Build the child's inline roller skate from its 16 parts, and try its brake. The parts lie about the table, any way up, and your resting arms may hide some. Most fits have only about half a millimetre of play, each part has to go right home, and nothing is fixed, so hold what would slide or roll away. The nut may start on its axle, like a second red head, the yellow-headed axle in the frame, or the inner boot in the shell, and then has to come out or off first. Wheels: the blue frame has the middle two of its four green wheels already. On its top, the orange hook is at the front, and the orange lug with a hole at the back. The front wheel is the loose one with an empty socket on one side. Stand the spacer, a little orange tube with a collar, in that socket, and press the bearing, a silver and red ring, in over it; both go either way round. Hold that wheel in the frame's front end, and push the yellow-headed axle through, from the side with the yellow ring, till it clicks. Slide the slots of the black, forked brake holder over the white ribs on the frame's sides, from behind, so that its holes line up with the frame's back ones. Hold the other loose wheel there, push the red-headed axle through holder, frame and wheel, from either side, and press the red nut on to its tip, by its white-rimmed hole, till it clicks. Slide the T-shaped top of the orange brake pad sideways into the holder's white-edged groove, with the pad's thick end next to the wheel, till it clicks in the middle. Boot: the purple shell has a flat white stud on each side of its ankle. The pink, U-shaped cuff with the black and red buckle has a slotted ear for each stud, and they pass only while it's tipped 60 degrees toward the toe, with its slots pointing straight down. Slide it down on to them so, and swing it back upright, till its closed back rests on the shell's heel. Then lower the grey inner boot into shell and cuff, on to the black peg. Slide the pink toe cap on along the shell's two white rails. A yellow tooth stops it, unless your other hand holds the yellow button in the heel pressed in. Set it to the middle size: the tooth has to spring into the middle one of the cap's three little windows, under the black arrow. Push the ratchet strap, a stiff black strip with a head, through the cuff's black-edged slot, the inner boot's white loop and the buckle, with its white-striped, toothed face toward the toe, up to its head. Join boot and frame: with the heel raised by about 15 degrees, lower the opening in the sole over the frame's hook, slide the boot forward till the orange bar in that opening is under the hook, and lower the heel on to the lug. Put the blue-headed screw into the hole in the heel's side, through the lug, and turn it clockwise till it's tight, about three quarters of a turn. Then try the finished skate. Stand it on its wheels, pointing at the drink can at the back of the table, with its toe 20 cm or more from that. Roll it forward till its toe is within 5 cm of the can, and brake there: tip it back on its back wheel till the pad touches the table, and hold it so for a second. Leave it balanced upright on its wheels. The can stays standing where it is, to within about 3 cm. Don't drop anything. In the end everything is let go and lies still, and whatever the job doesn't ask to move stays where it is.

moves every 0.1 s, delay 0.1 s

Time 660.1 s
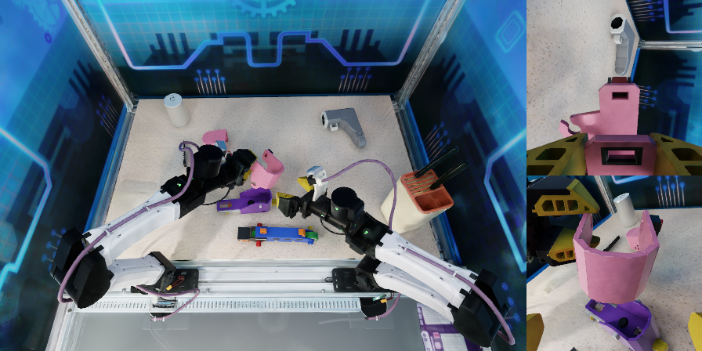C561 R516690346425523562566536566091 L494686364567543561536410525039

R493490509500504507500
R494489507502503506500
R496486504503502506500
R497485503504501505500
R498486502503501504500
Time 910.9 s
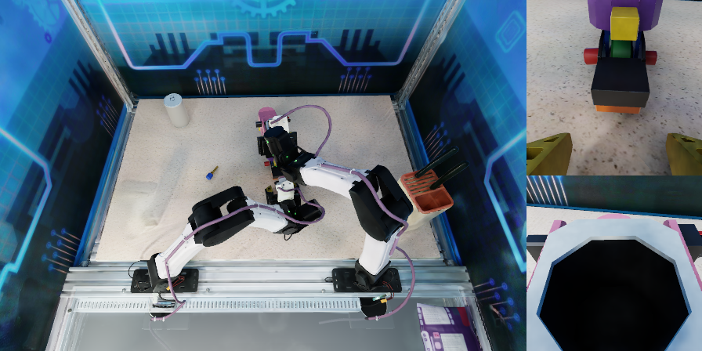C561 R508704402484548586598500518073 L514737372480535592598499521061

R499505499504500498490 L500494492
R499505499503500498490 L501494493
R499505500 L501494493499501503500
R499505500 L501494494
R499505500 L500497496
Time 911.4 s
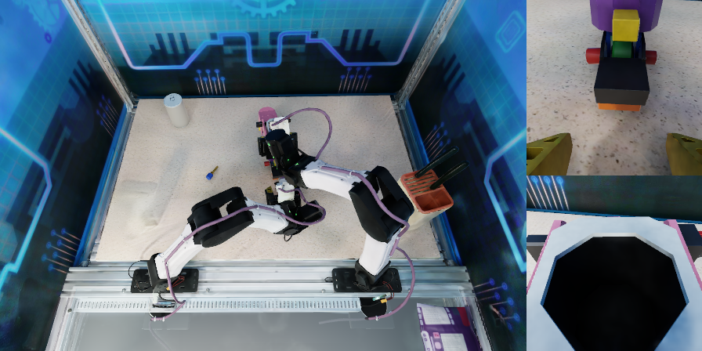C561 R509704402483545588598500518073 L514736371480535591598500521061

R499505500 L499499498
R499505500 L499501499
R499505501
R500505501
R500505502
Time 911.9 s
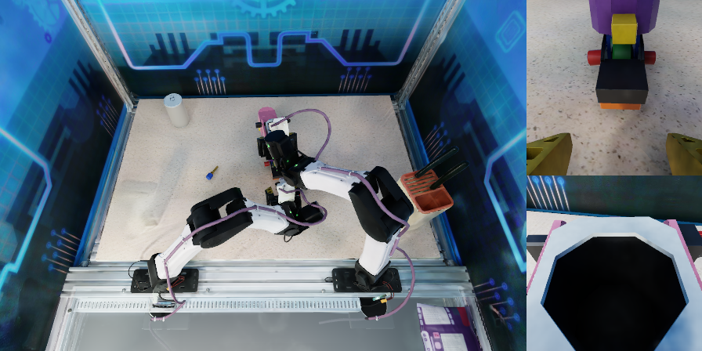C561 R508704401484545588598499519073 L514735370480536591598502521061

R500505502
R500505502
R500505502
R500504501 L488501495500500500478
R500504501 L477500489500500500478
R500504500 L462499487499501500489
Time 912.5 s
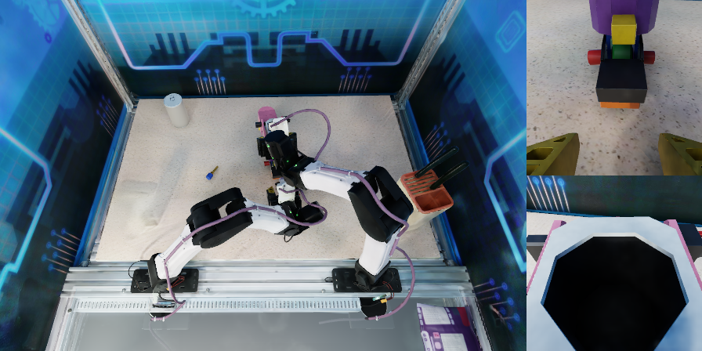C561 R508704402484544588598499519073 L513735369480536591598502521046

R501504500 L456497488
R500504499 L464497492499502498500
R500504499 L467497498497504498500
R501504499 L464499503495507498500
R501504500 L463501505493508499500
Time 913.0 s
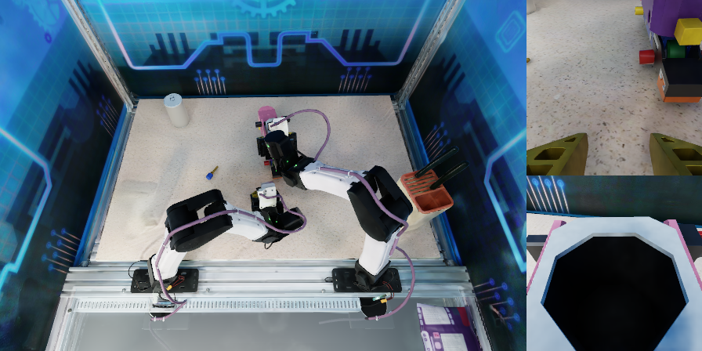C561 R508704402484543589598499518073 L497732363481536591598504519040

R500504500 L465500508490511499500
R500504499 L470499510488515499500
R501504499 L477500508489516499500
R501504500 L477500509487519500500
R500504499 L478501509485523501500
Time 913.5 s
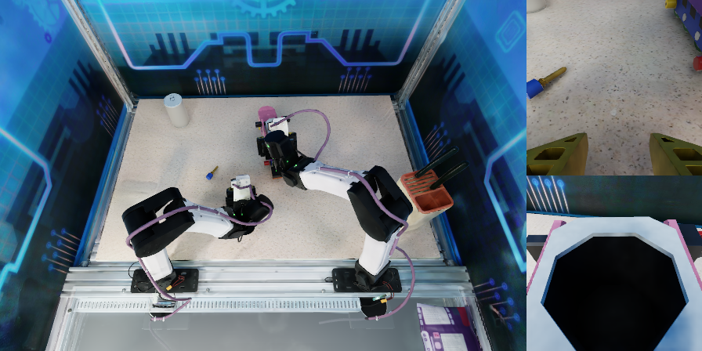C561 R508704402484543589598499518073 L480729366487546588599506511040

R500504499 L473501510483526501500
R500504499 L474500510482528502500
R500504499 L478503506481531503500
R501504500 L478509502479533504500
R501504500 L477513498478534505500
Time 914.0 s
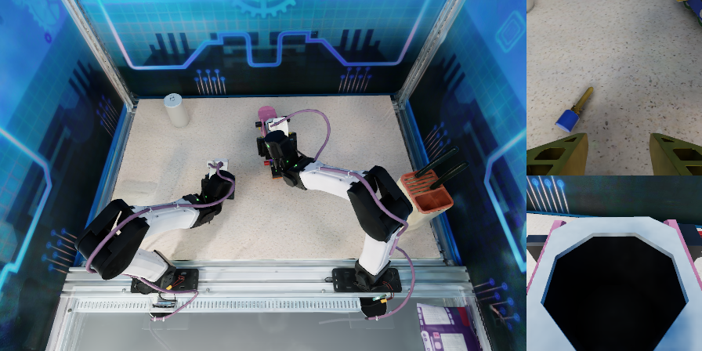C561 R508704402484543589598499518073 L463723373502560580600505493040

R500504499 L481512497479533504500
R500503499 L496506496485529501500
R500503499 L502501496489526498500
R501503499 L501501495491523497500
R501503499 L497499498493519497500
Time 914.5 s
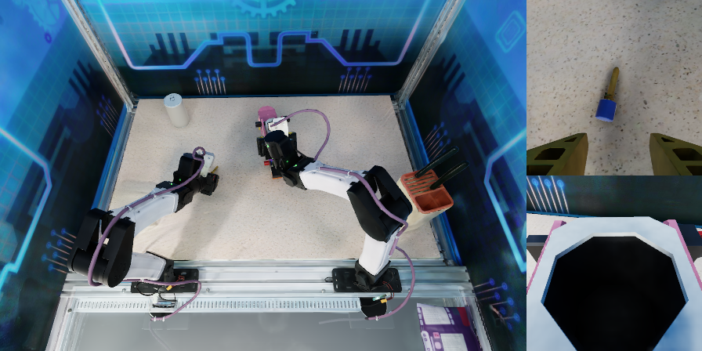C561 R508704402484543589598499518073 L452726374515576563595507470040

R501503499 L497498500495516497500
R500503499 L502498500496515497500
R500503499 L503500499497513496500
R500503499 L502501500498511496500
R501503499 L501502500498510496500
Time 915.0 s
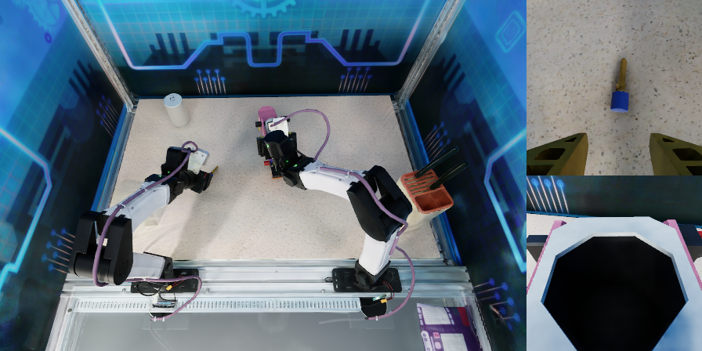C561 R508704402484543589598499518073 L447725374520580557592505460040

R500503499 L501501501498509496500
R500503499 L502500503498509496500
R500503499 L505501503499508495500
R500503499 L507502502499507495500
R500503499 L508505501499507495500
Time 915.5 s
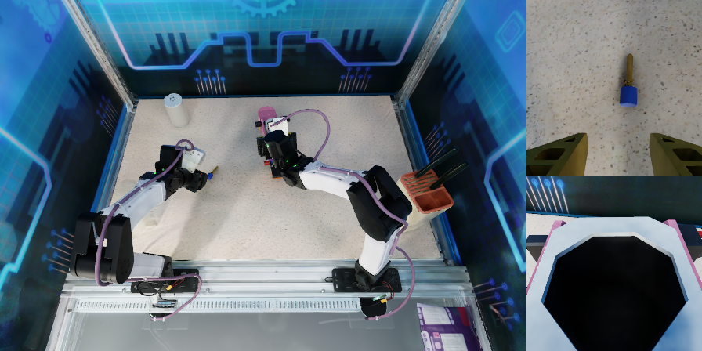C561 R508704402484543589598499518073 L444724374521581555590505458040

R500503499 L508505501499506495500
R500503499 L508504502499506495500
R500503499 L508504501499506495500
R500502499 L507503502500505496500
R500502499 L507499503501504497500
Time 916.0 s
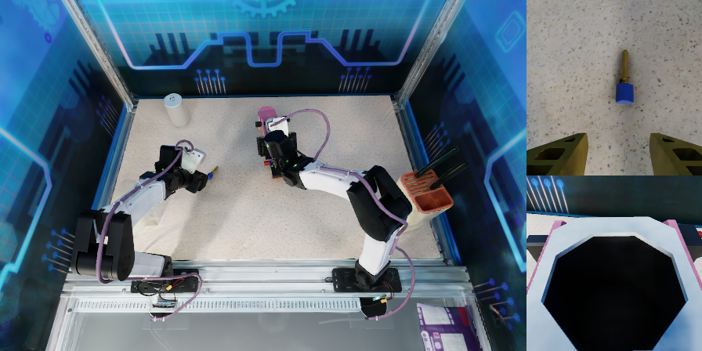C561 R508704402484543589598499518073 L445726373525582552589502454040

L505497503502502498500
L503497504
L502496504
L501497504
L500498502
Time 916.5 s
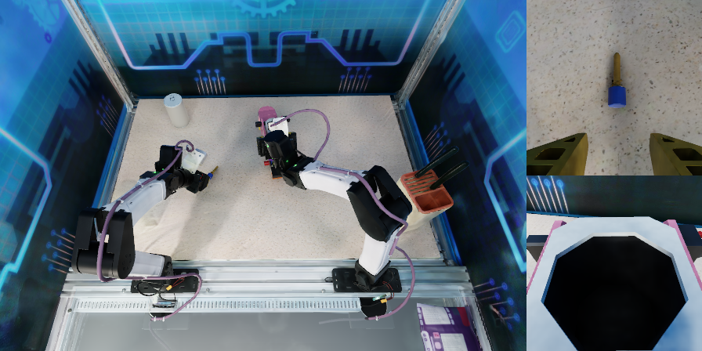C561 R508704402484543589598499518073 L446725374528581552588500452040

hold
hold
hold
hold
L502509504
L504517508
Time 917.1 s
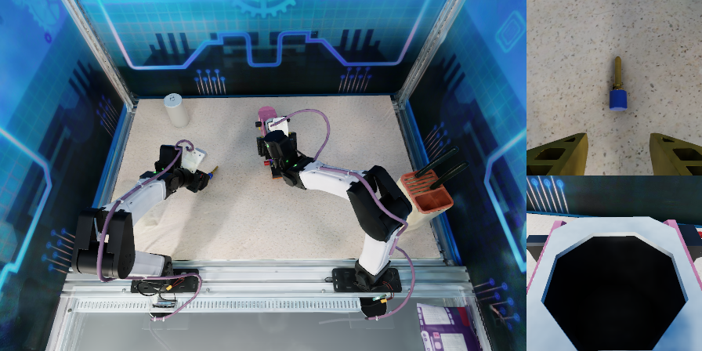C561 R508704402484543589598499518073 L446725375528580553588501452040

L505525511
L505528510
L503520506
L502519505
L502519504
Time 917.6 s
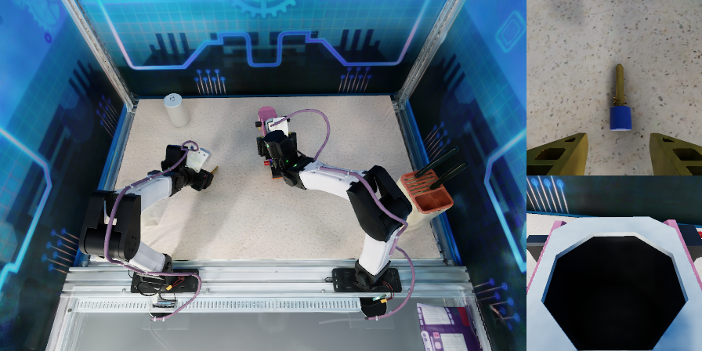C561 R508704402484543589598499518073 L448731379529580553587501452040

L502520501
L501520499
L501517499
L500517499
L499516497498499501500
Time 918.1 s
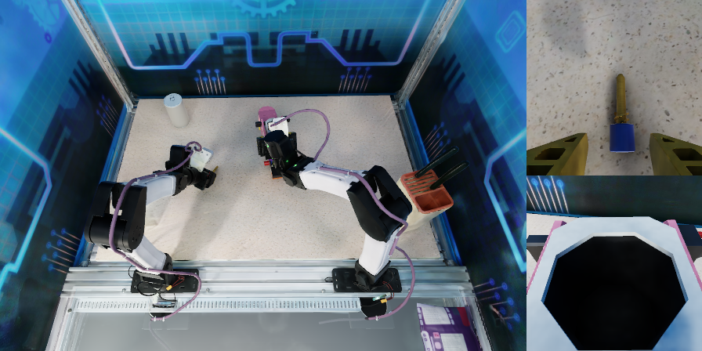C561 R508704402484543589598499518073 L450735382529579554587501451040

L499515498498499501500
L500515498498499501500
L500517498497498501500
L500514497497498501500
L500510497498498501500
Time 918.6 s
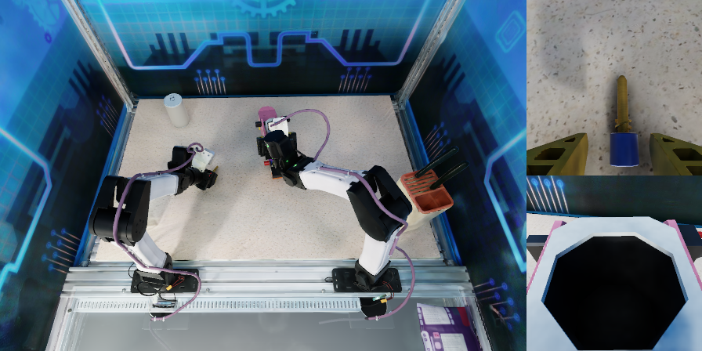C561 R508704402484543589598499518073 L450738383529579554587501451040

L499507497
L498507497
L498508496498498502500
L498508495497498502500
L498508495497499501500
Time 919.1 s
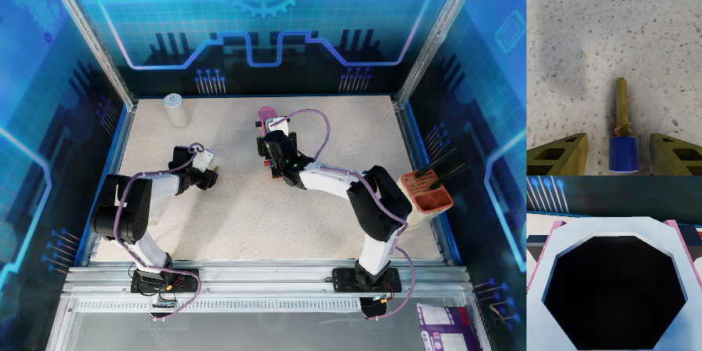C561 R508704402484543589598499518073 L450739384529579554588501452040

L498507495
L498505496
L498504496
L498504496
L499503496
L499503497
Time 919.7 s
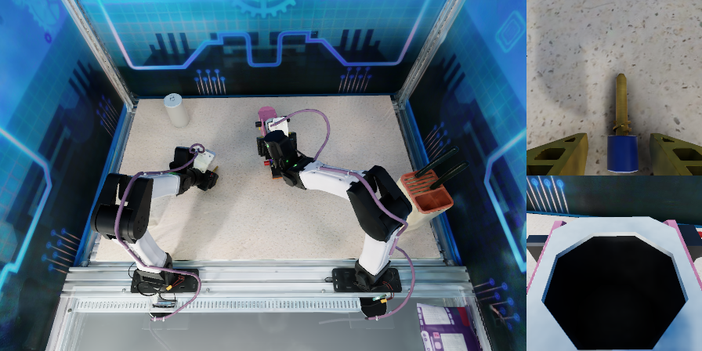C561 R508704402484543589598499518073 L450740383528580554588501452040

L499502498
L499502498
L500501498
L501501498
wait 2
L500501499500500500468
L499501499500500500468
L499493499500500500483
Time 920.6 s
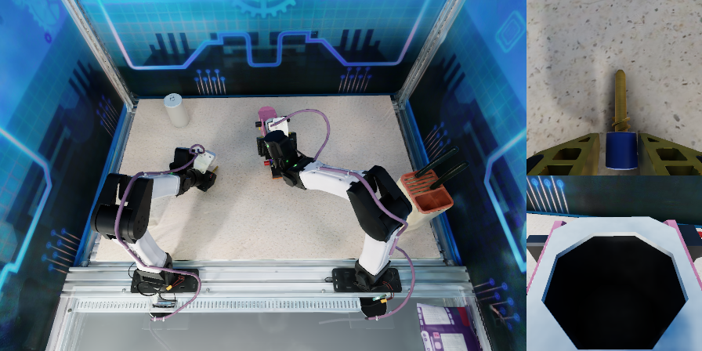C561 R508704402484543589598499518073 L450740383528580553588501452021

L499484499500500500490
L500478499500500500490
L500471500500500500490
L501472504
L502474508504500499490
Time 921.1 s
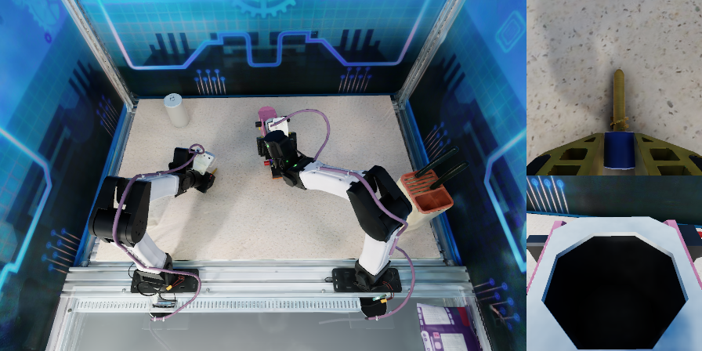C561 R508704402484543589598499518073 L450739380527583549588500452018

L502477510505500499490
L502478510506500499490
L502477512507500499490
L502476513507500499490
L502478513507500499490
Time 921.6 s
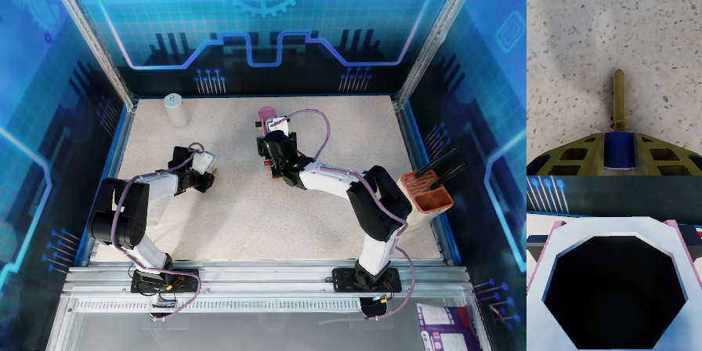C561 R508704402484543589598499518073 L450738380527583549588499452018

L502485509505500499490
L501495503
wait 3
L503500501503502502490
L506499502506505504490
L509498504511508507490
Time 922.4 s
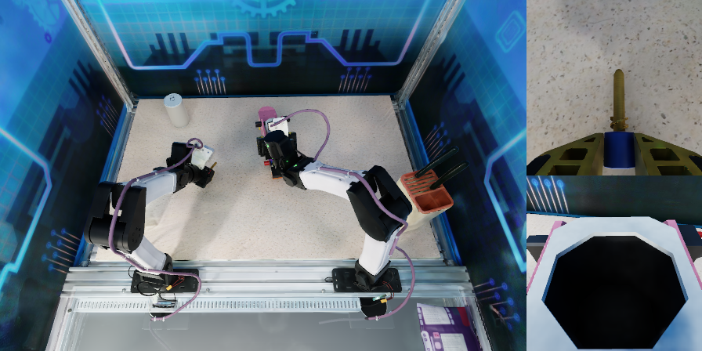C561 R508704402484543589598499518073 L450733383528580553588501452018

L513497506515511509490
L514498505519513511490
L514497507521514512490
L515495509523514512490
L516492511524515512490
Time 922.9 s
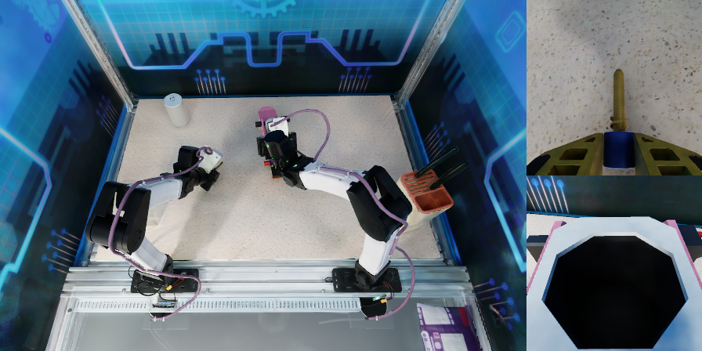C561 R508704402484543589598499518073 L455733383528574561580518442018

L516492512525515513490
L516494511524515513490
L516497510524515514490
L516500508523515514490
L516501507523514514490
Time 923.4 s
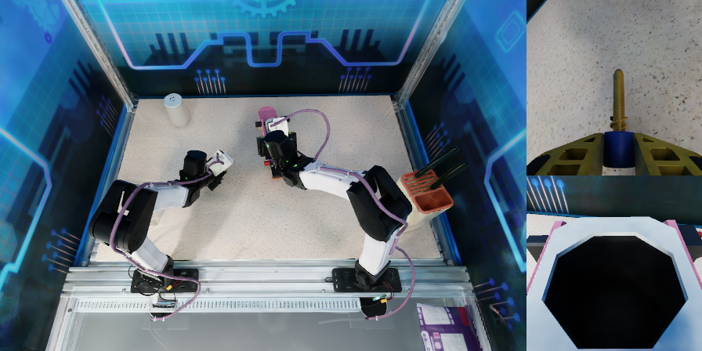C561 R508704402484543589598499518073 L462729387532560573564544437019

L516499507523514514490
L516498508524514513490
L516496507524515513490
L517496506524515513490
L518495505524515513490
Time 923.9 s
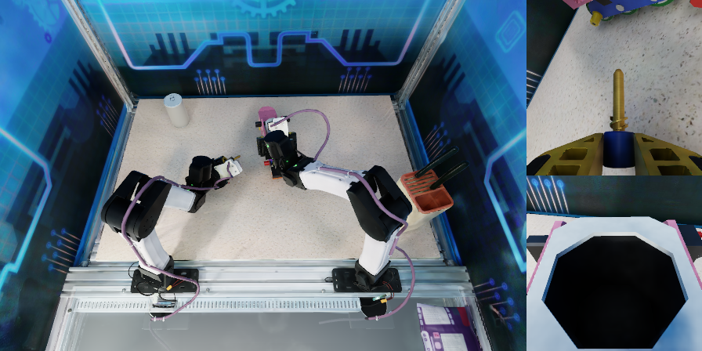C561 R508704402484543589598499518073 L468729390537547580545567440019

L520495503524516513490
L520496502524516513490
L521496501523517512490
L521495501523517512490
L521493501521516510490
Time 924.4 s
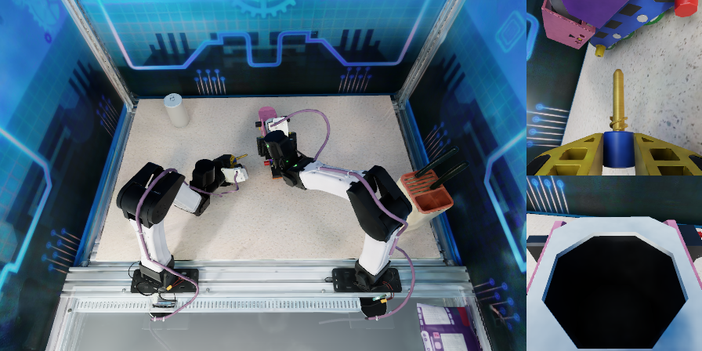C561 R508704402484543589598499518073 L473729393544534583523585453019

L522491502520515509490
L524490502517512506490
L523492502514510504490
L520495500510508503490
L517498500507506502490
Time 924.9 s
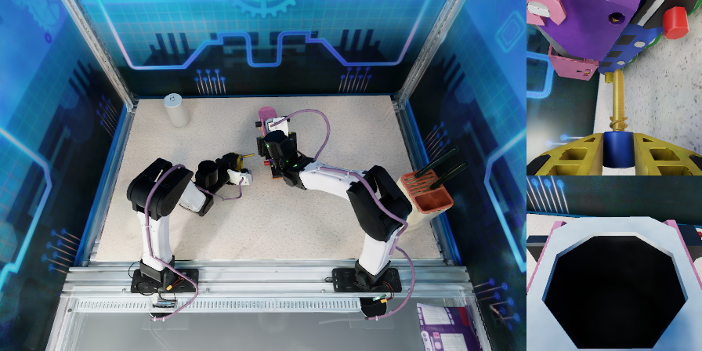C561 R508704402484543589598499518073 L480726394553524582509594466019

L515500500505504501490
L515502500504503500490
L513504500503503500490
L510504501503501500490
L506503502503501501490
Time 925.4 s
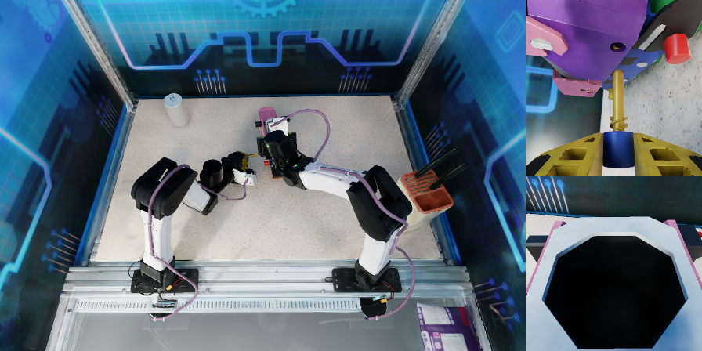C561 R508704402484543589598499518073 L485726395555523580507595468019

L504503501
L503504501
L502505500
L502505500
L502505500
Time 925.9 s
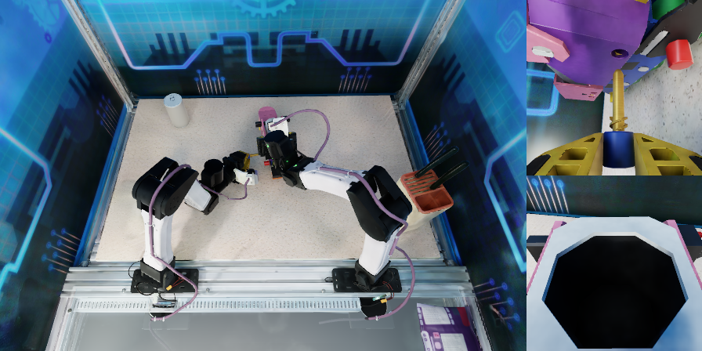C561 R508704402484543589598499518073 L486725395556522580507595469019

L502503500
hold
L501497501
L500498501
hold
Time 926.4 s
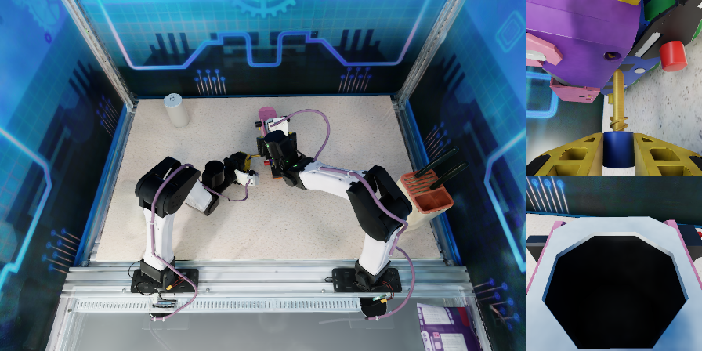C561 R508704402484543589598499518073 L486726395556521580506595471019

hold
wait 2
L502500500
L503499500
L505498501
L505498501
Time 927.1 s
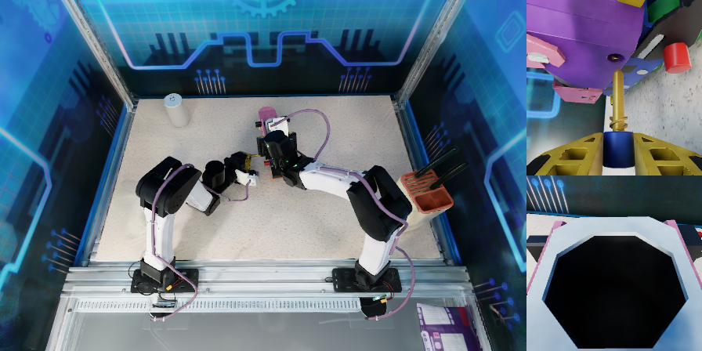C561 R508704402484543589598499518073 L487726395556520580506596471019

L505500501
L504502501
L502503500
L501504500497499501490
L500506500497499501490
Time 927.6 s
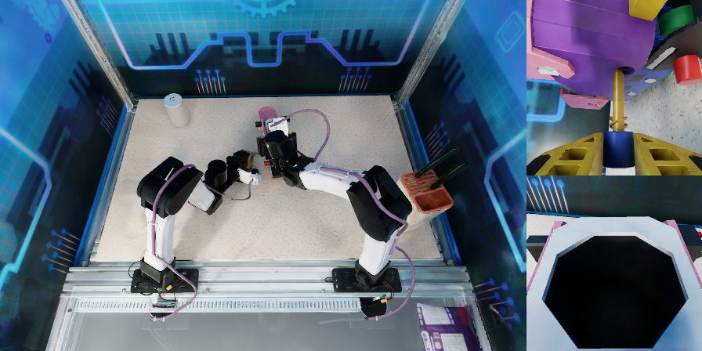C561 R508704402484543589598499518073 L489724395556518580507596473019

L499506500497499501490
L500506499497500501490
L499506499496500501490
L500506499496500501490
L500505499497500501490
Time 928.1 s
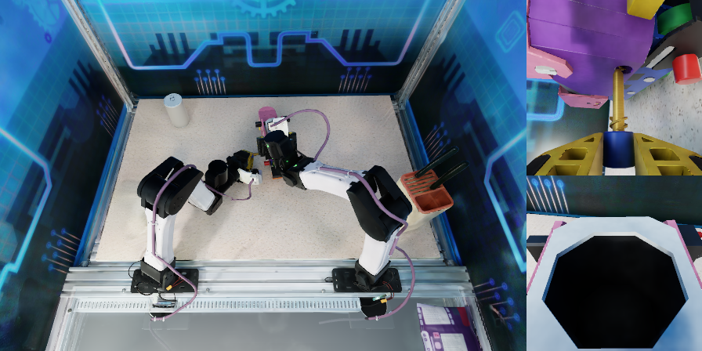C561 R508704402484543589598499518073 L489725395556520581506596472019

hold
hold
L500498500
L500497500
L500496501
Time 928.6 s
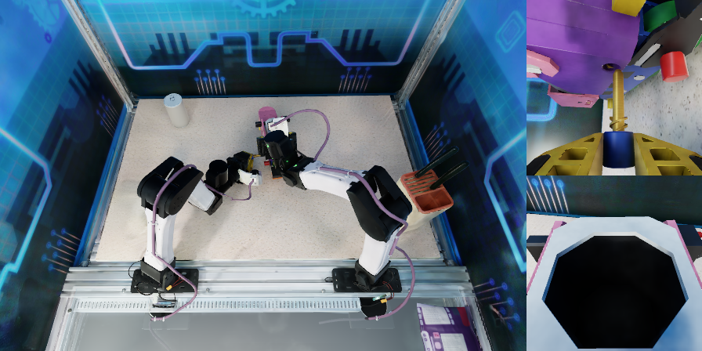C561 R508704402484543589598499518073 L489727395556522580505595470019

L500496501
L500496501
L500496500
L500496500
L500497500
L500496500
L500494500
L501493500
L501492501
L501494501
L501496500
L501497500
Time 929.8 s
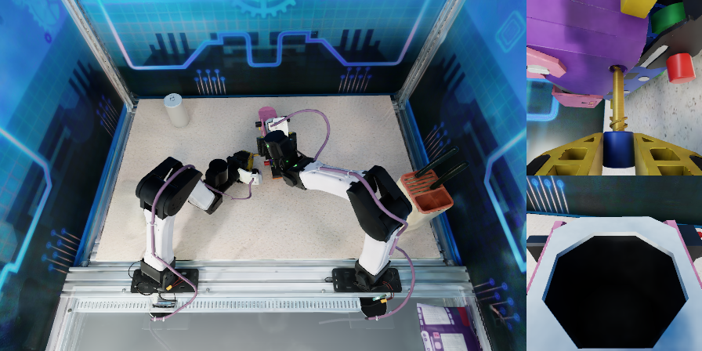C561 R508704402484543589598499518073 L489725395556522580505595470019

L500497500
L500497500
L500497500
L500497500
hold
hold
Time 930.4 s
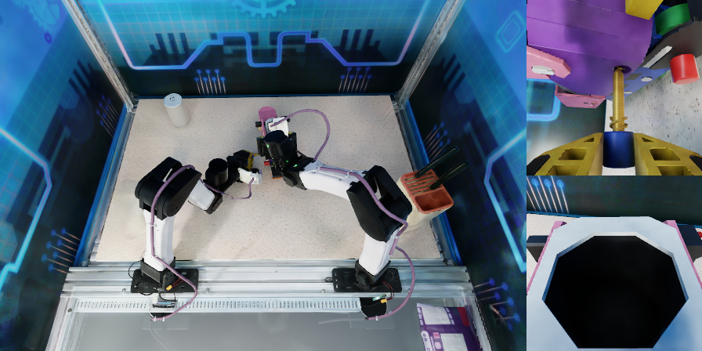C561 R508704402484543589598499518073 L489724395556522580506595470019

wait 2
L502502500
L503502500
L506502501
L508503501
L509503502
L510503502
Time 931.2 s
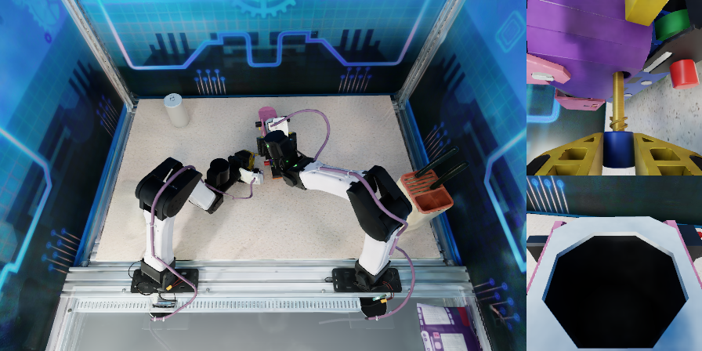C561 R508704402484543589598499518073 L490724395555522580505595470019

L510502503
L510502503
L508502503
L506502503
L505502502
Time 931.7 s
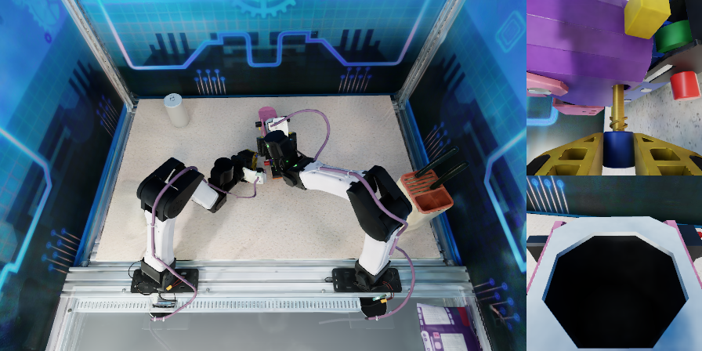C561 R508704402484543589598499518073 L492724396555523580504595469019

L504503502
L504503502
L503502502
L501502501
hold
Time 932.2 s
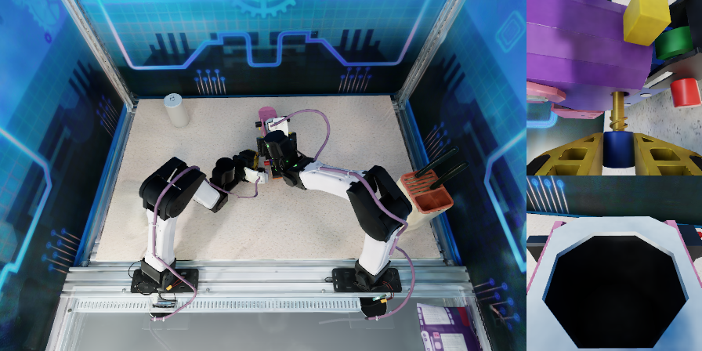C561 R508704402484543589598499518073 L494725396555522580505595470019

hold
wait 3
L501501501
L503501501500500501490
L505501502
L506501502
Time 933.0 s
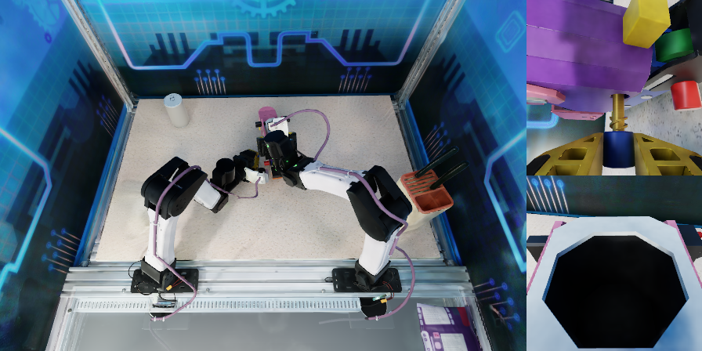C561 R508704402484543589598499518073 L494725396556521580506595471019

L507501502
L507501502
L508501502
L508501502
L509500502
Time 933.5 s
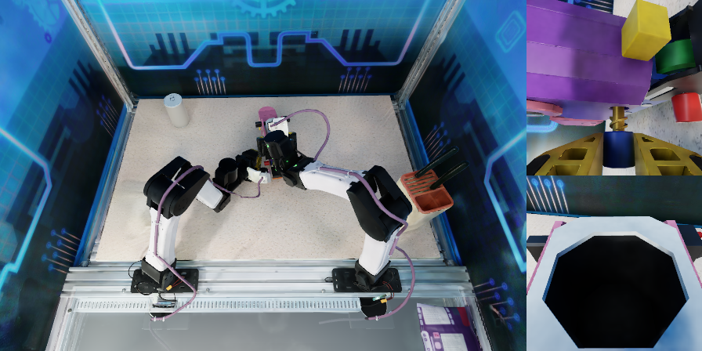C561 R508704402484543589598499518073 L496725397556521580505596471019

L509500502
L506500502
L504500501
L502500501
L502500501
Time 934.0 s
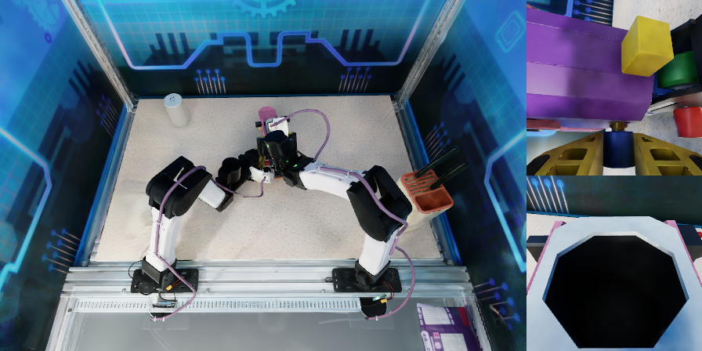C561 R508704402484543589598499518073 L498725397556521580505596471019

L502500501
L502500501
hold
hold
hold
hold
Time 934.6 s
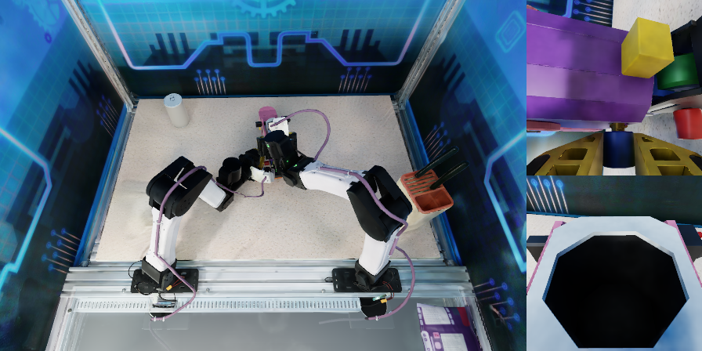C561 R508704402484543589598499518073 L499725397556521580505596471019

hold
hold
L500500500499501501509
hold
hold
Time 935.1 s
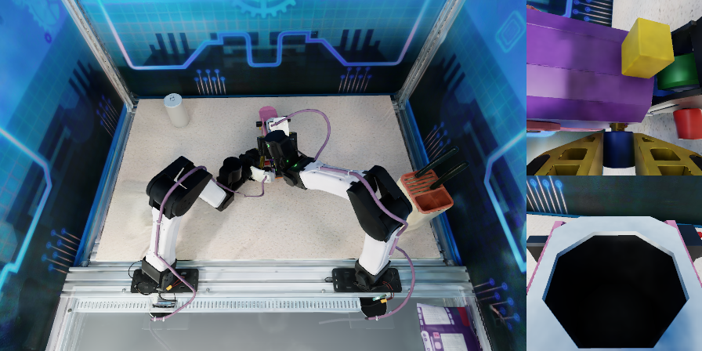C561 R509704402485543589598499518073 L499725398556521580505596471019

hold
hold
L499501499499500501514
hold
L498500498500500500496
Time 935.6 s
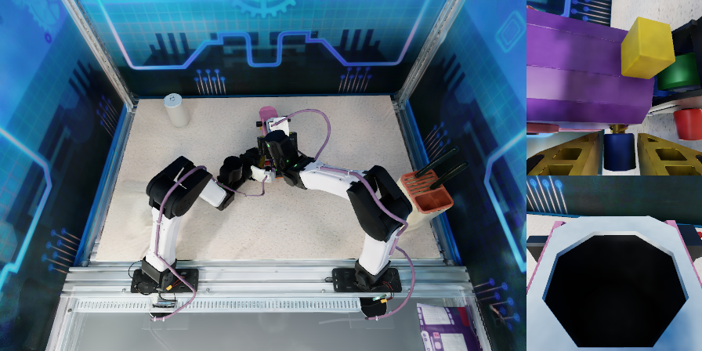C561 R509704402484543589598499518073 L499725398556522580504595470028

L498500497500500500491
L498499498
L498499498
L498500498
L498501498
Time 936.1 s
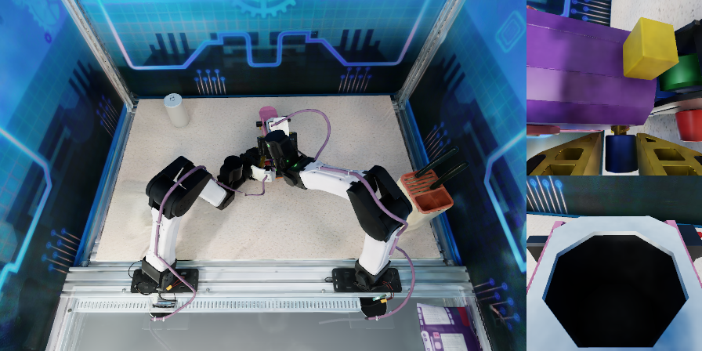C561 R509704402484543589598499518073 L499725398556522580504595470023

L498502498
L498501498
hold
hold
hold
